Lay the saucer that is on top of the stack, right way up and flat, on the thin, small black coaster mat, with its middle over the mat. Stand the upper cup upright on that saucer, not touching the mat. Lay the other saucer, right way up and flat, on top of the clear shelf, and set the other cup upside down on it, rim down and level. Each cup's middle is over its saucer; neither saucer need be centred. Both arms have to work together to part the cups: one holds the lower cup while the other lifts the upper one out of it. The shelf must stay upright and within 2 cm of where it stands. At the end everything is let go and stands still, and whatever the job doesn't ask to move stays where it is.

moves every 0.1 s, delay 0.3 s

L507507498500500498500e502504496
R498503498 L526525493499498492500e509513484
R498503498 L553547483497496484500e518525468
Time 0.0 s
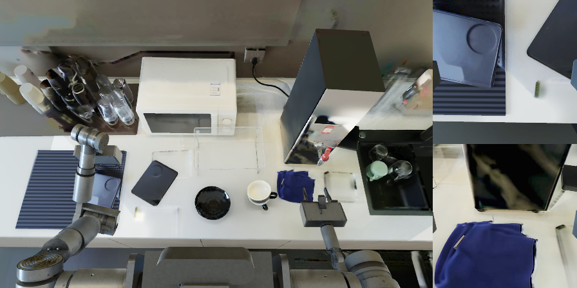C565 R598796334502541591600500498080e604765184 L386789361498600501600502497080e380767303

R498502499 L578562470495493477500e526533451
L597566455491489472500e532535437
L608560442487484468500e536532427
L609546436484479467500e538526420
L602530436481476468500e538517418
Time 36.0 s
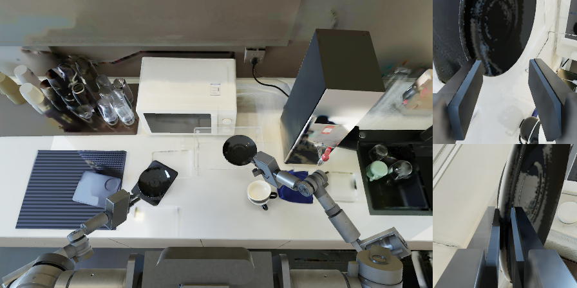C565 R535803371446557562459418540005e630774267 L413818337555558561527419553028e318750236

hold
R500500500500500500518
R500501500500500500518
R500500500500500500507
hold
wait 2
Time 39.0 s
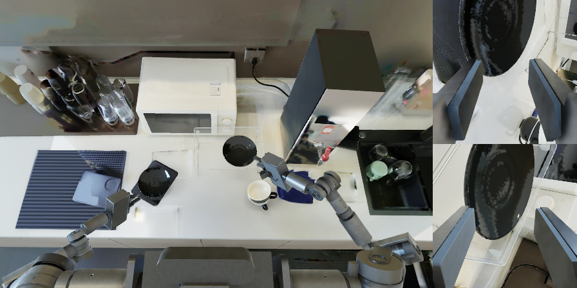C565 R540788364445556562460418540034e637771263 L413818337555558561527419553028e318750236

R508521465490517521500e502506436
R512521458489518524500e502501427
R516519453488518525500e502494422
R519516450488518524500e502487422
R520511450489517523500e502480427
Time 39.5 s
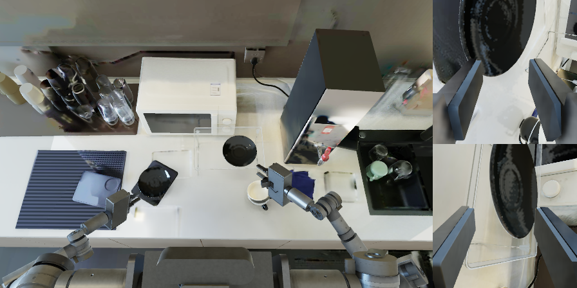C565 R542793354444545570498415553034e637773242 L413818337555558561527419553028e318750236

R520507452490515520500e503476435
R518504459492512516500e502475447
R513501468494509512500e502479461
R508502480496505507500e501486476
R503501491e500494490
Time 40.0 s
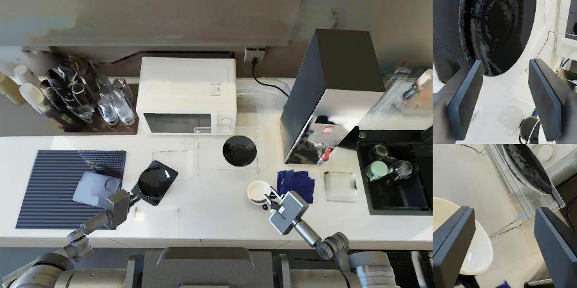C565 R550797331451534580549435558034e637766207 L413818337555558561527419553028e318750236

R501502497
hold
hold
hold
R501502500499501501500e499500499
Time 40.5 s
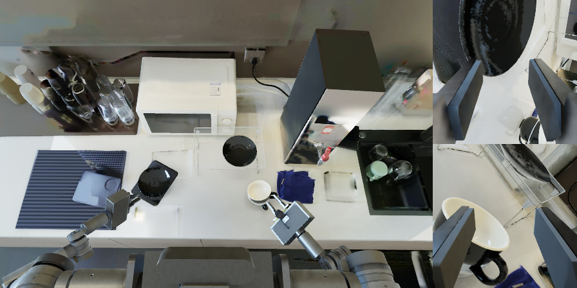C565 R553796324452532582559443557034e637761198 L413818337555558561527419553028e318750236

R502509501497504505500e496502498
R503518500495507509500e493503496
R504527499493508512500e490504495
R504533496491510514500e488505494
R503538493489511516500e486505493
R500537490490510517500e486505494
R498537488490510517500e486505494
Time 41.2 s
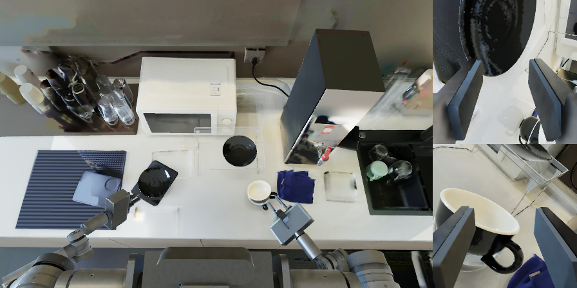C565 R555804325457532584573457553034e634762196 L413818337555558561527419553028e318750236

R496535486491509515500e485505494
R495528487493507513500e487504494
R496522489494505510500e491502496
R497513493497503506500e494501497
R498505496e497500499
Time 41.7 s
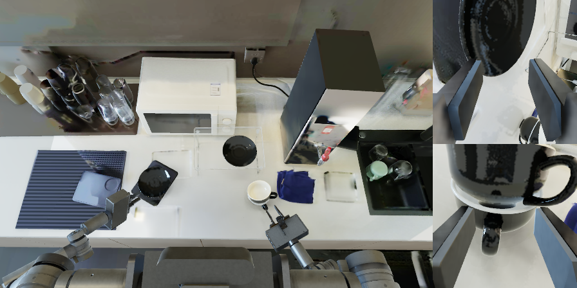C565 R555822320462533587590491543034e628765193 L413818337555558561527419553028e318750236

hold
hold
hold
hold
R499504504502499501500
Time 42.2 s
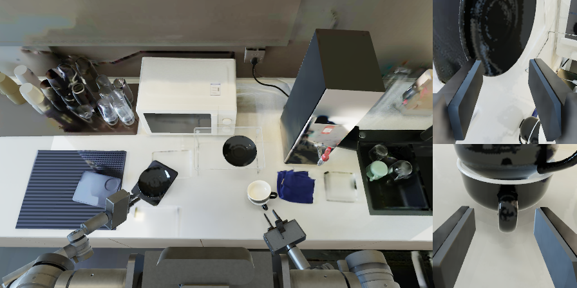C565 R554827317463533587592500539034e625765193 L413818337555558561527419553028e318750236

R498507507505499502500
R498508509507500502500
R498508508506500503500
R498506505503500502500
R498505505503500501500
R497505506503500501500
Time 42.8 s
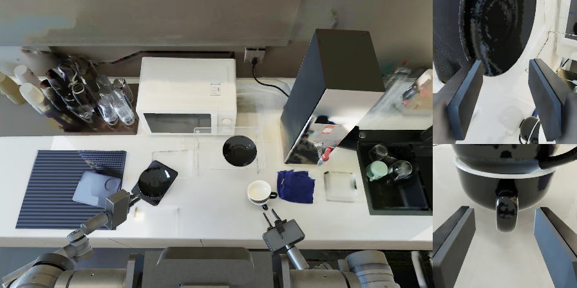C565 R554830319462526589592499540034e626768197 L413818337555558561527419553028e318750236

R498505506503499501500
R498504506
R498504505
R498503505501500501500
R498503504
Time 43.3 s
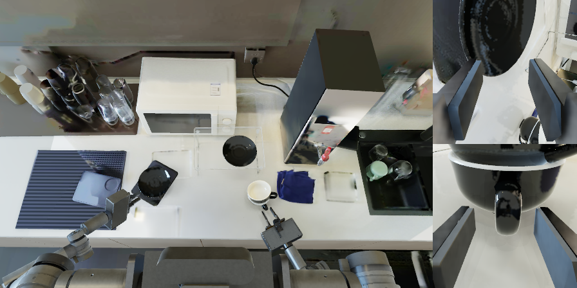C565 R553832322461520590592499540034e625771201 L413818337555558561527419553028e318750236

R498503504
R499502504
R499502503
R499502503
R499502503
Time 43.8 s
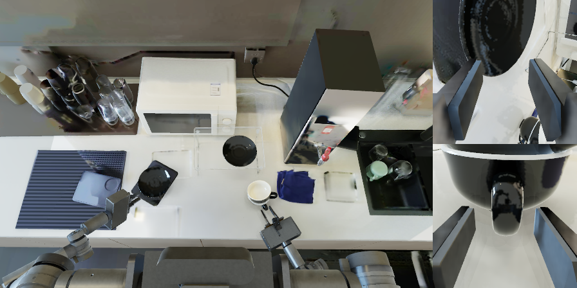C565 R552834323460519590591499540034e624772204 L413818337555558561527419553028e318750236

R499501503
R499501502
R499501502
R499501502
R499501502
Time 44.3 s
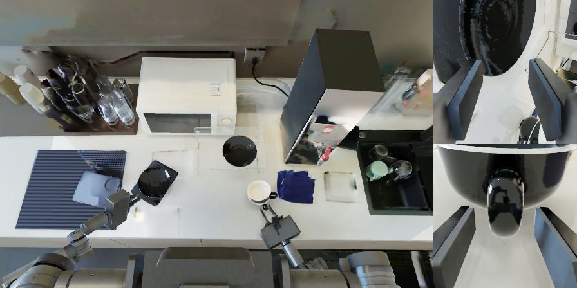C565 R552835325461519590592499540034e623773205 L413818337555558561527419553028e318750236

R499501502
R499502502
R499501503
R498501503
R499501502
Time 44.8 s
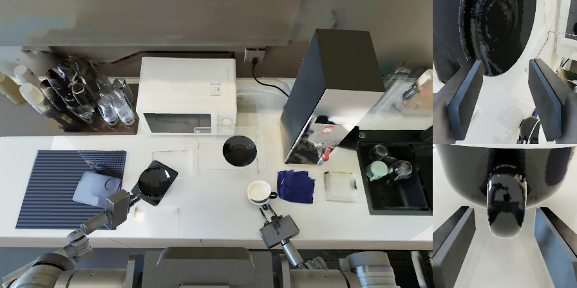C565 R551836326461519590592499540034e623774206 L413818337555558561527419553028e318750236

R499501502
hold
hold
hold
hold
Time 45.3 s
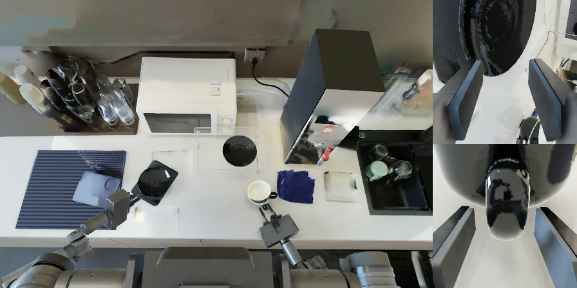C565 R551837327461519590592499540034e622775207 L413818337555558561527419553028e318750236

R500500500500500500466
R500500500500500500466
R500500500500500500485
R500500500500500500486
R500500500500500500486
hold
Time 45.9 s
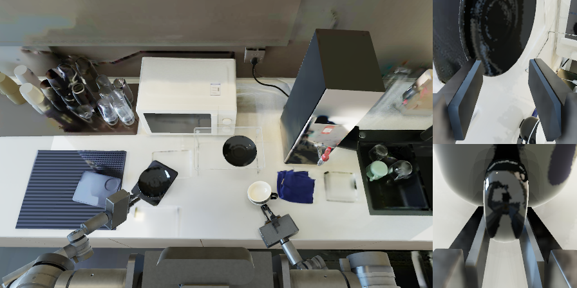C565 R551837327461519590592499540015e622775207 L413818337555558561527419553028e318750236

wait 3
L501500501e501502499
L505498505503501500500e504505500
L512495510507503499500e507510502
L518493515509505499500e511515504
L524490518511506500500e515519507
L532487521514507500500e519523510
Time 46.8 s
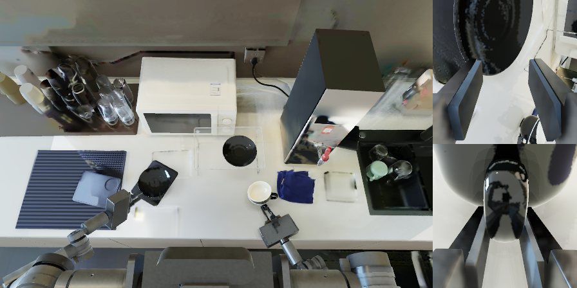C565 R551837327460519590592499540015e622775207 L415817338556556561528418550028e319751236

L540486521516509500500e523526513
L548484520517511500500e527528517
L556481517518513500500e530528522
L564480514519516501500e533528527
L572480510520518502500e537527533
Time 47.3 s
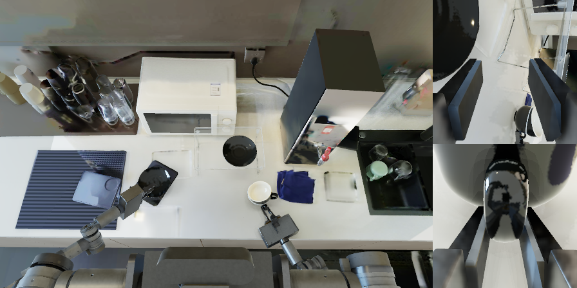C565 R551837327460519590592499540015e622775207 L432812346565540564533409524028e328762241

L577481505521519503500e541526535
L580483500521520504500e544523538
L582484493520522505500e545518542
L581487489521523507500e546513545
L579490485521524508500e547508547
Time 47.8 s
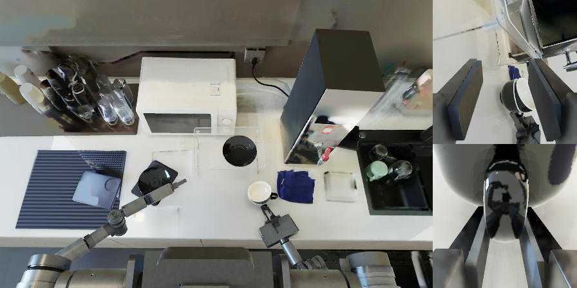C565 R551837327460519590592499540015e622775207 L468804348584522550537410478028e346775255

L575494482520524509500e547503547
L568498483520522510500e546499546
L560501483520521511500e544494544
L551504484519521512500e542491541
L543506488517519512500e540488538
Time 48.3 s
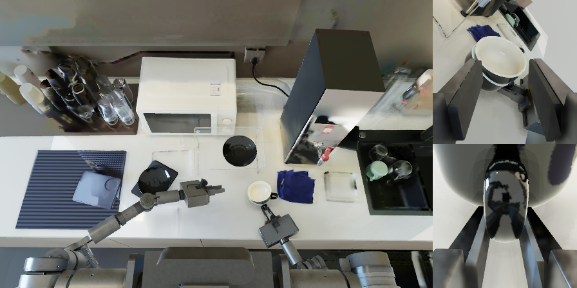C565 R551837327460519590592499540015e622775207 L507802337596524517529432433028e370780277

L536507492516516511500e536486534
L528507495515514511500e532486529
L521507497512512510500e527486524
L516504500510509508500e522488519
L511502501508506505500e516491513
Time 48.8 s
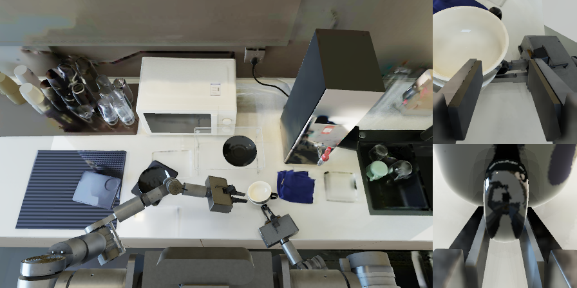C565 R551837327460519590592499540015e622775207 L529808329590544494513462408028e390775295

L507499501504504502500e509494508
L504499500e504497503
L502498500
L501498500
hold
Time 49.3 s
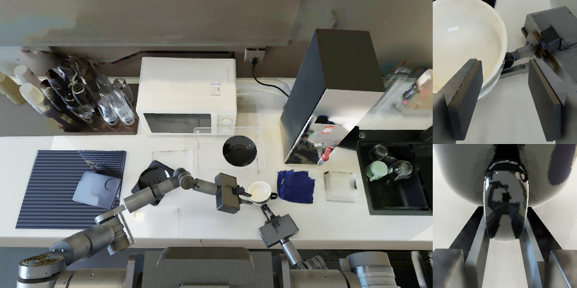C565 R551837327460519590592499540015e622775207 L534811328583554490504476403028e398771302

hold
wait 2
L505503500501499499500
L509506500502499497500
L511507498502500497500e514511482
L510508498501500498500e515511481
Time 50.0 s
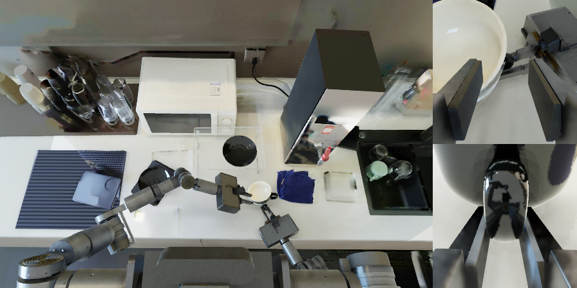C565 R551837327460519590592499540015e622775207 L534811328583554490504476403028e399770302

L508503498
L507503498499500498500
L507504499
L507505499500499499500
L507504499
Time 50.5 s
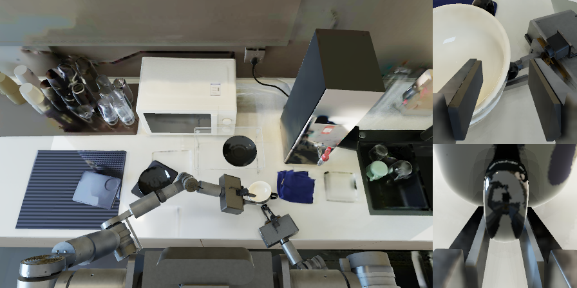C565 R551837327460519590592499540015e622775207 L539813329586551492503480402028e404774297

L506504499
L505503499
L505502499
L505502500
L504502500
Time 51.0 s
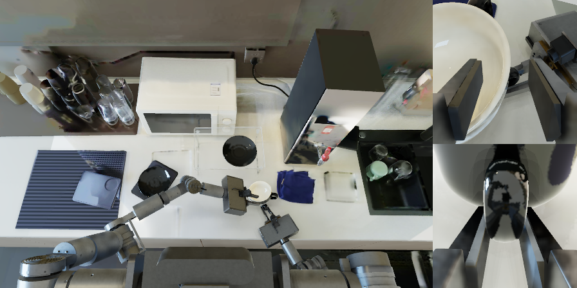C565 R551837327460519590592499540015e622775207 L543816328586550493503480402028e407774295

L504502500
L504502500
L503501499
L502501499
L502501500
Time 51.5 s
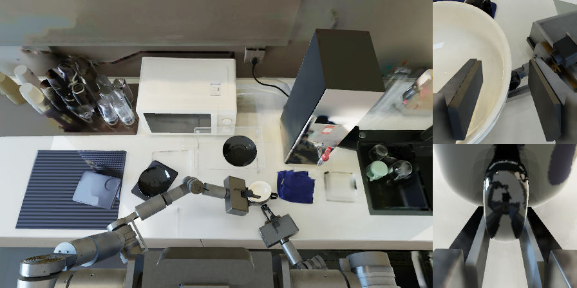C565 R551837327460519590592499540015e622775207 L545817328586550493503480402028e409774295

L502501500
L502501500
L503501500
L503501499
L502501499
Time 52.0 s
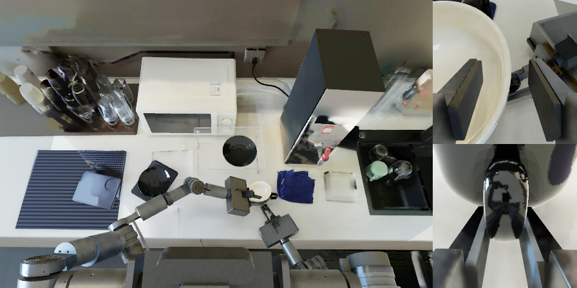C565 R551837327460519590591499540015e622775207 L546817328586550493503480402028e411774295

L502501500
L502501500
L502501500
L502502500
L502501500
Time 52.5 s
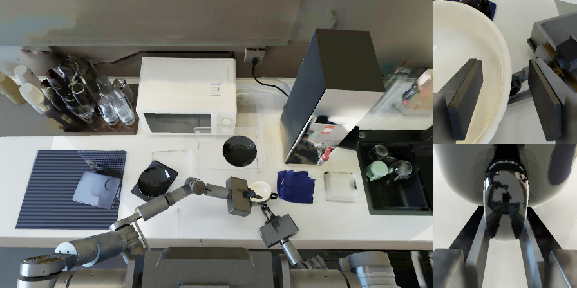C565 R551837327460519590591499540015e622775207 L547818328586550493503480402028e412773294

hold
hold
hold
hold
L500500500500500500472
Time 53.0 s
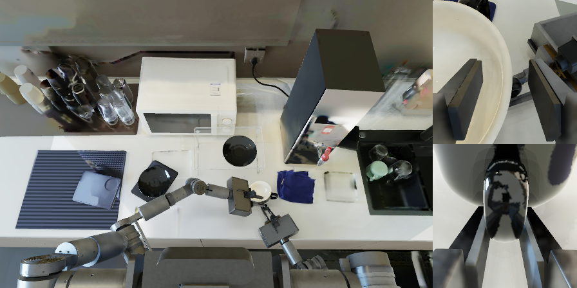C565 R551837327460519590591499540015e622775207 L548818328586550492503480402028e413773294

L501500500500500500472
L500501500500500500491
L500500499500500500495
L500500500500500500495
L500500500500500500495
L500496500
